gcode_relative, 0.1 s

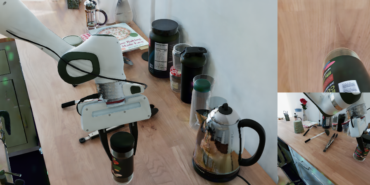R 425 -432 128, -5 -46 -89, 100 -6 -2, 64. Camera 154 -1156 893, 33 74 -58, 91 -41 0

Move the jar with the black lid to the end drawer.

G91 G1 X-0.5 Y0.0 Z-1.7 A0.2 B-0.1 C0.0 S23.2
